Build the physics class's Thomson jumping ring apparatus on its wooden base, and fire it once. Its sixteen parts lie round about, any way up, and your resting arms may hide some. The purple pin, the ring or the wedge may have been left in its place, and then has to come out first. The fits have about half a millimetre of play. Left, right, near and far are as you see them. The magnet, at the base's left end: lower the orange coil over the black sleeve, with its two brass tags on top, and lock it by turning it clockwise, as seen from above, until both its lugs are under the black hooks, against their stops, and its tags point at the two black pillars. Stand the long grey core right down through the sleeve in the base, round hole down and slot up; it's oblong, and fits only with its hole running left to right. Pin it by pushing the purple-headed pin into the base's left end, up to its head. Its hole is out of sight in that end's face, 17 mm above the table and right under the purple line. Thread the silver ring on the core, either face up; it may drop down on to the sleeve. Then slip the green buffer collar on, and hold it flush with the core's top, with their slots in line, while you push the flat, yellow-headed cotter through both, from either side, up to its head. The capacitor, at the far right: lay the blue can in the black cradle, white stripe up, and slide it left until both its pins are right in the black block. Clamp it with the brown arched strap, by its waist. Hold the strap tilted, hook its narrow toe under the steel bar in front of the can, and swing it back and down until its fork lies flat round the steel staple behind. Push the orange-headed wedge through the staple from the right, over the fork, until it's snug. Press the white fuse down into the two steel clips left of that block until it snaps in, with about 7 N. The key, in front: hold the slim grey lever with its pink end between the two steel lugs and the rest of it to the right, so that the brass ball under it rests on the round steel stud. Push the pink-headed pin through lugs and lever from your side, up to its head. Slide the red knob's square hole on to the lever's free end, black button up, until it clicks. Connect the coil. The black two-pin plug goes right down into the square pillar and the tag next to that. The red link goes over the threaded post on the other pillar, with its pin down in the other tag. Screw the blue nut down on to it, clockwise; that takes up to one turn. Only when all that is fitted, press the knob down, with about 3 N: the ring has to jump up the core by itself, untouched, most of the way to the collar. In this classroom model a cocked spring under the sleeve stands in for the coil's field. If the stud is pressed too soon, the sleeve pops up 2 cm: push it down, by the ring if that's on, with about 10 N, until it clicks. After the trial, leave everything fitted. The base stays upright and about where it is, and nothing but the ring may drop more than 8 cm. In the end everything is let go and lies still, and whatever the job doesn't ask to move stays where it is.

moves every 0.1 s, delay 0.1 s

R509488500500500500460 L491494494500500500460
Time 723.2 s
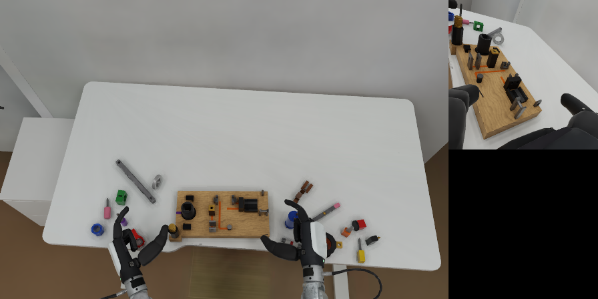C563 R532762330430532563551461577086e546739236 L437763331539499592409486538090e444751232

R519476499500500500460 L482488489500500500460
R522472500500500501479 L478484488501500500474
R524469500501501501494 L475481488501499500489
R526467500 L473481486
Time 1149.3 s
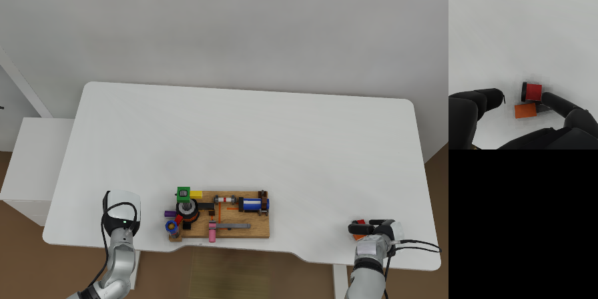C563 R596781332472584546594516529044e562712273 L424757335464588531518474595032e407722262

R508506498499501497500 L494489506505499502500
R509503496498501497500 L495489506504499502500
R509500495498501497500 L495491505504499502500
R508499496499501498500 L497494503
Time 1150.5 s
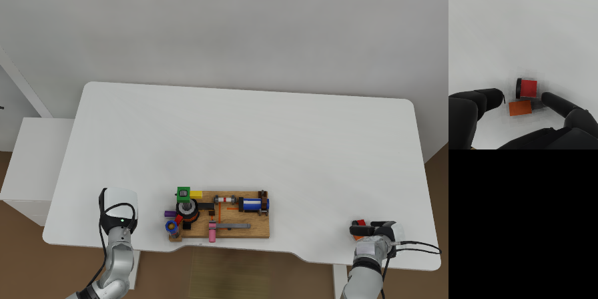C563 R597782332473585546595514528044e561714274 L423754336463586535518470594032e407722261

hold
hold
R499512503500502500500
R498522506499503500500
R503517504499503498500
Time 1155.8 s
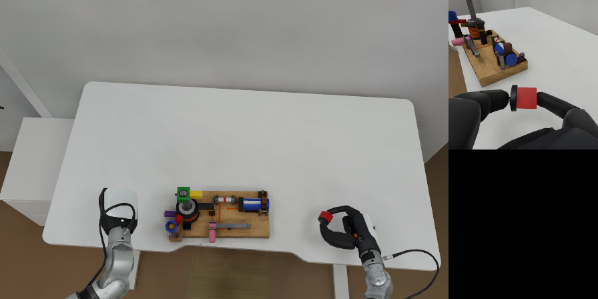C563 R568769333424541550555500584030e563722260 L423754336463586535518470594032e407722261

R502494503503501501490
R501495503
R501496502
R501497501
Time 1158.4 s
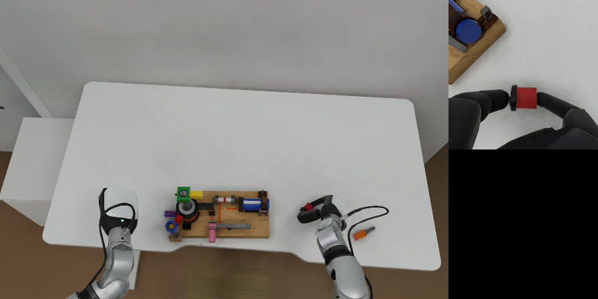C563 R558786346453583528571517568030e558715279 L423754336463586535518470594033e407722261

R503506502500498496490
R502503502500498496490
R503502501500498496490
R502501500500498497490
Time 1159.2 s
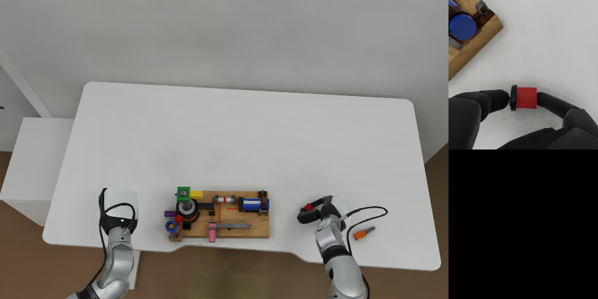C563 R558787346454584528571516569030e557717279 L423754336463586535518470594033e407722261

hold
hold
hold
hold
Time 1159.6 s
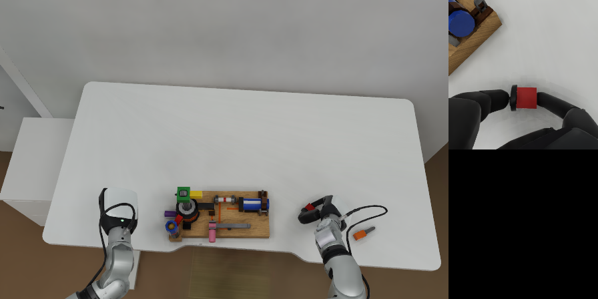C563 R559787346455585527571515569030e557717280 L423754336462586535518470594033e407722261

hold
R500503500501501500490
R500506501
R501508501501502501490
R503507500
R504507499
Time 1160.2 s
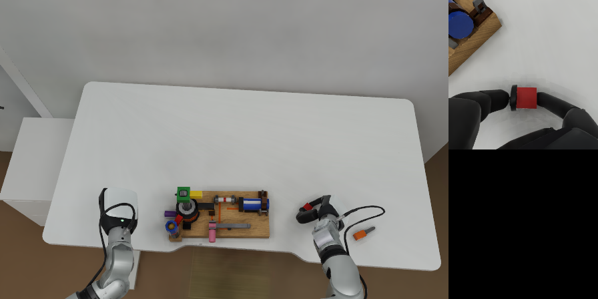C563 R558789347455584529571515569030e556718280 L423754336462586535518470594033e407722261

R503505498
R502504498
R502502497
R502502497
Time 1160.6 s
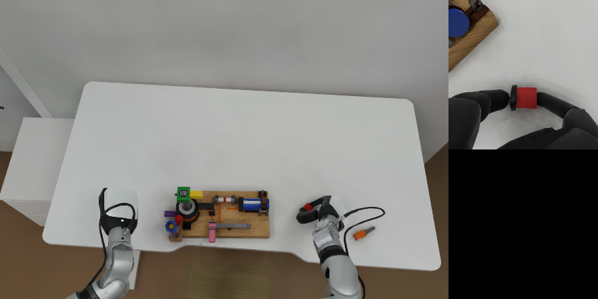C563 R558790347455584529571514569030e556719280 L423754336462586535518470594033e407722261

R501502497
R502502497
R502501498
hold
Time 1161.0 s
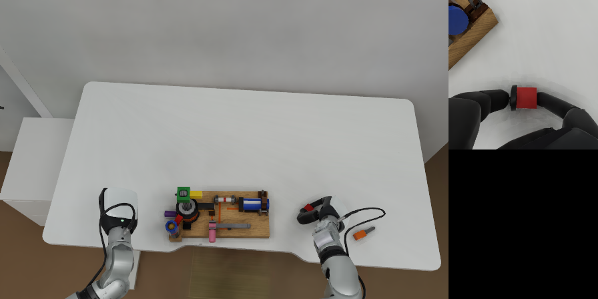C563 R559790347455585529572514568030e556719280 L423754336462586535518470594033e407722261

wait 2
R500500500500500500521
R500500501500500499521
R500500500500500499516
R500500500500500499505
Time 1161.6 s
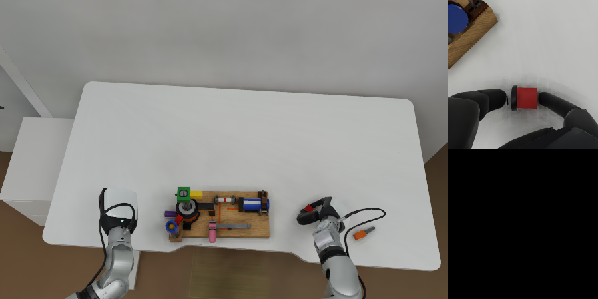C563 R559790346456585529572514568038e556719280 L423754336462586535518470594033e407722261

hold
hold
hold
hold
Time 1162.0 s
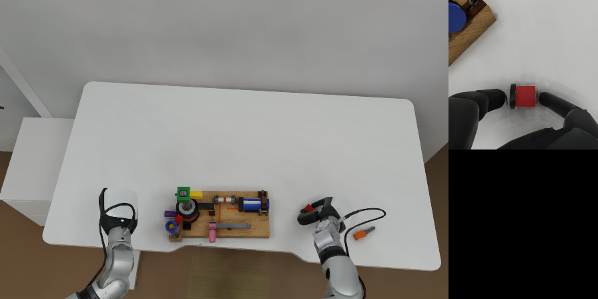C563 R560790346456585529572514568038e556718280 L423754336462586535518470594033e407722261

R501493500
R501486499
R502475497500498500500
R504467495501498500500
R498475498502492496500
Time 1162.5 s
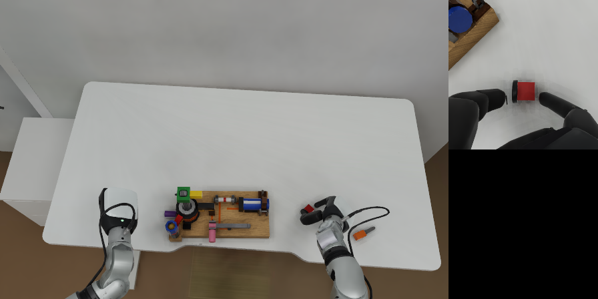C563 R563782345458586529571512569038e559714278 L423754336462586535518470594033e407722261

R493489499503487491500
R492497500504483487500
R496498500505482485500
R498499499504483485500
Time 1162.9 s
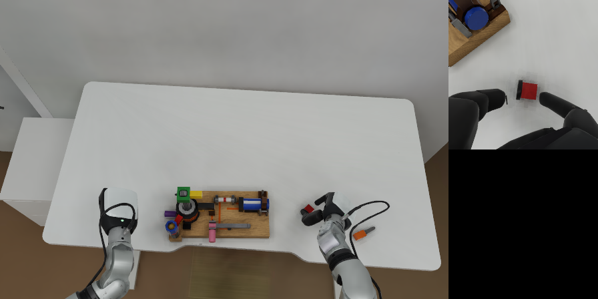C563 R560780344464590525560501580039e561711276 L423754336462586535518470594033e407722261

R499500498504483484500
R499499498504483485500
R498499499505483485500
R497499499505483485500
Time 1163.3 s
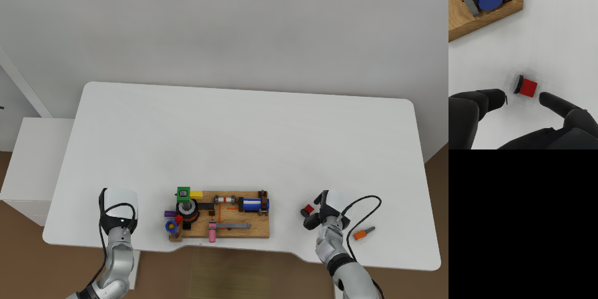C563 R559780344477595523538487591039e562710274 L423754336462586535518470594033e407722261

R499500499504483484500
R500499498504483484500
R500499498504484485500
R499498500505483485500
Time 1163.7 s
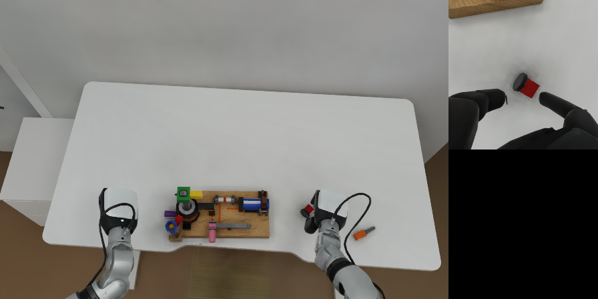C563 R559780343490597524516478596039e562710273 L423754336462586535518470594033e407722261

R499499499505483485500
R499499499505483484500
R498499499504483485500
R499499498504484485500
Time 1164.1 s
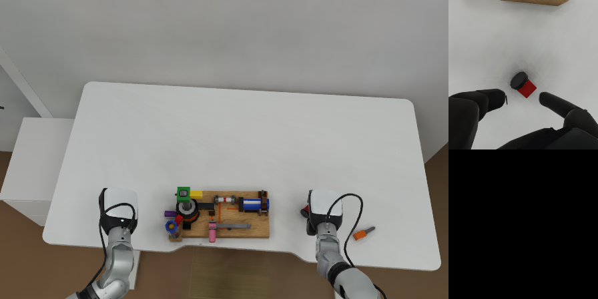C563 R558780343501596527492473596039e563710273 L423754336462586535518470594033e407722261

R499498499504484485500
R499497500505483484500
R499498500505483484500
R500498500505483484500
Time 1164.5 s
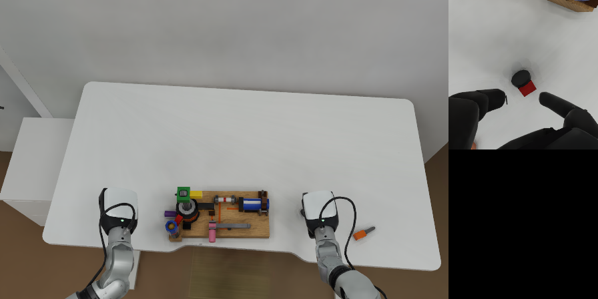C563 R557780342512594533467472590039e563709273 L423754336462586535518470594033e407722261

R500498500505484485500
R500498500504484485500
R500498500504484485500
R500498500505484484500
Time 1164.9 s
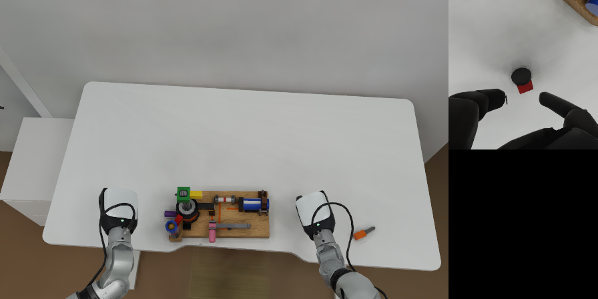C563 R557779342519590540448475581039e563709273 L423754336462586535518470594033e407722261

R501499499505484484500
R501499500505484484500
R499499500504484485500
R500503501504486487500e500507498
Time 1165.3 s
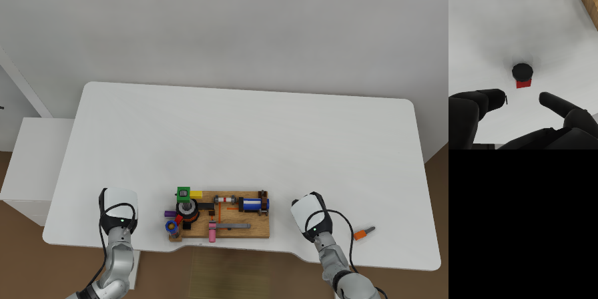C563 R556779342526583549429482568039e562710273 L423754336462586535518470594033e407722261

R501506501503490490500e499509499
R502504503502494494500
R502502505502498497500
R503505504
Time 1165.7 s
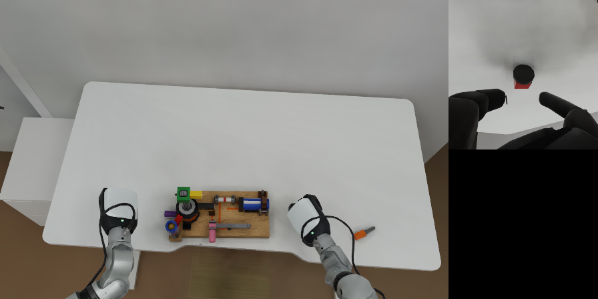C563 R556781342528580554421488560039e562712273 L423754336462586535518470594033e407722261

R503507503
R506507502
R506505501
R505503500
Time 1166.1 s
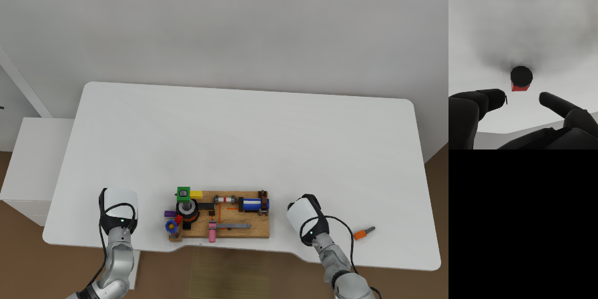C563 R556783343528579555420488559039e561714274 L423754336462586535518470594033e407722261

R504502500
R503502499
R503501499
R502500500
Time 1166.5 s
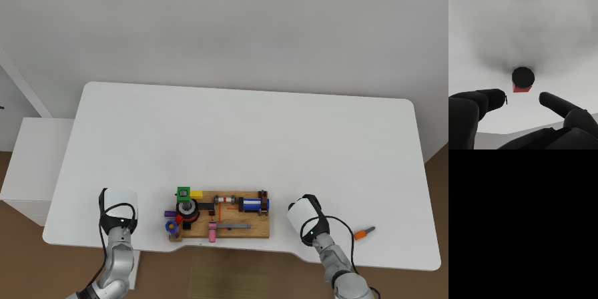C563 R557784343528579554420488559039e561714274 L423754336462586535518470594033e407722261

hold
hold
hold
hold
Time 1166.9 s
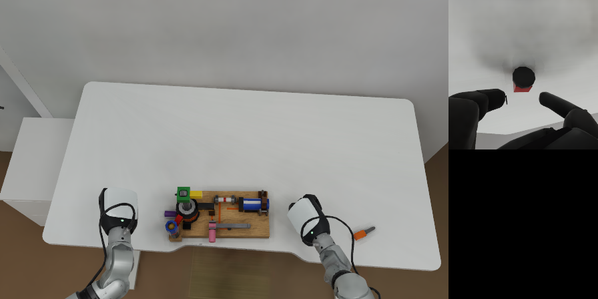C563 R557783343528579554421487560039e560716274 L423754336462586535518470594033e407722261

R505511505
R508520510
R509517509
R513509508500502499500
R511507508
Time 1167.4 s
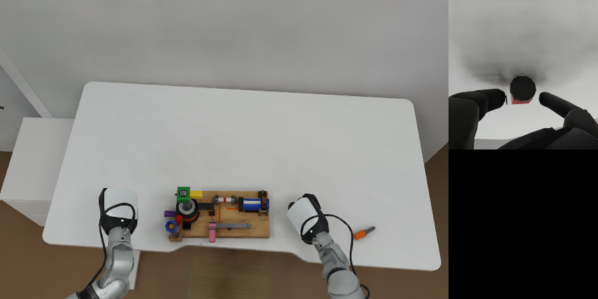C563 R558789346528579554421487560039e557721277 L423754336462586535518470594033e407722261

R506506506500501500488
R506502503500501499488
R505500501
R501500500
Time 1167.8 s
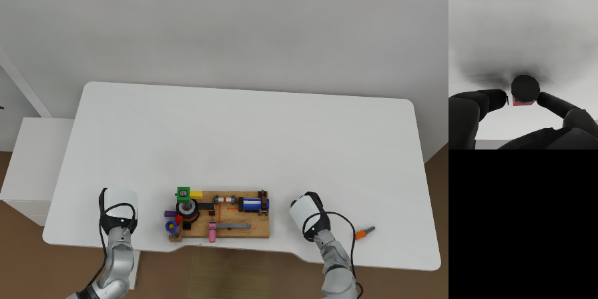C563 R559791348529579554421487561033e555723278 L423754336462586535518470594033e407722261

hold
hold
R501501500
R502502500
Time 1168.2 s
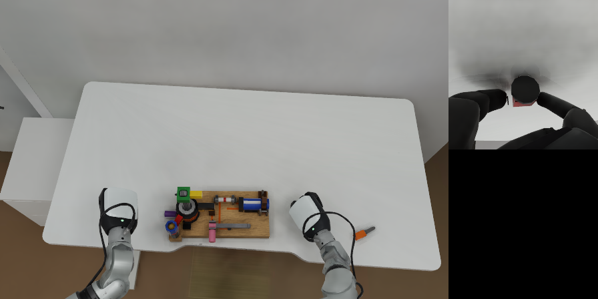C563 R559791348528580554422487561033e555723278 L423754336462586535518470594033e407722261

R502502500
R501502499
R499502498
R499502498
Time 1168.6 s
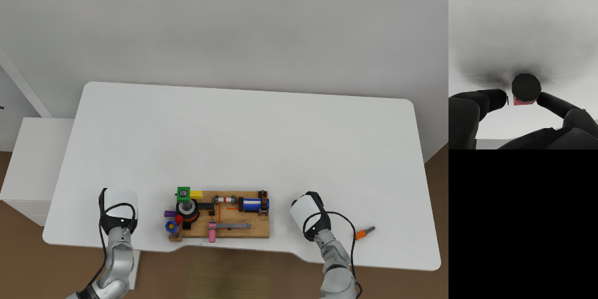C563 R560791348529579554422487561033e554724278 L423754336462586535518470594033e407722261

R499502498499499500470
R500502498499500500470
R500502499499500500482
R499502499500500500482
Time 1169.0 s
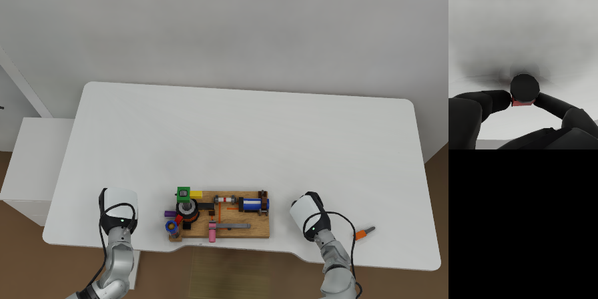C563 R560791348529579554422487561024e554724278 L423754336462586535518470594033e407722261

R500502499500500500482
hold
hold
R499499499
R499496499
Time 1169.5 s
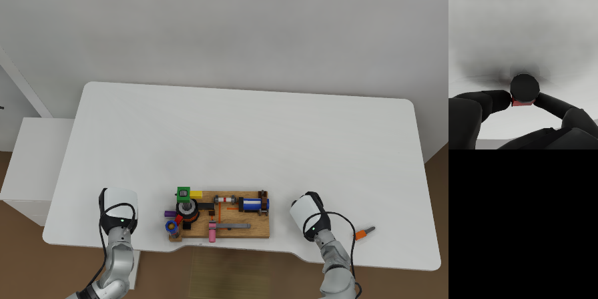C563 R560791348529579554422487561024e555723278 L423754336462586535518470594033e407722261

R498491499
R498485501
R497481503
R496480504
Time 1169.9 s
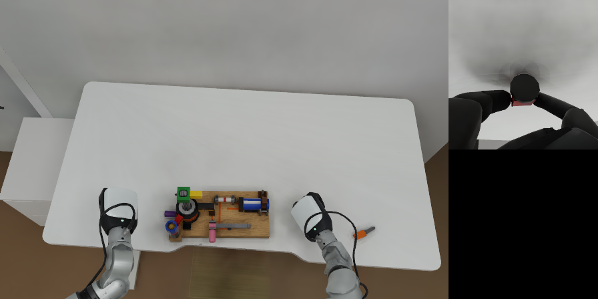C563 R561788346529580552422488562024e557720277 L423754336462586535518470594033e407722261

R496486504
R496491505
R497494505
R499494505
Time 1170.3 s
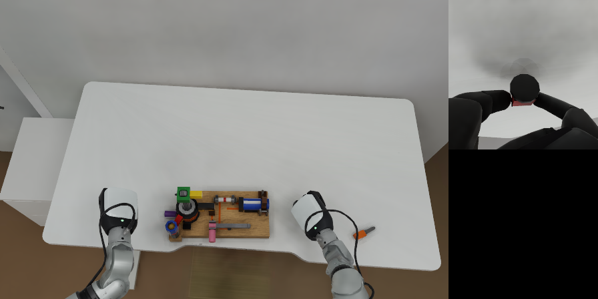C563 R560786346529580552422488562024e559717276 L423754336462586535518470594033e407722261

R499494505
R499493505
R499494505
R499496504
R500497503
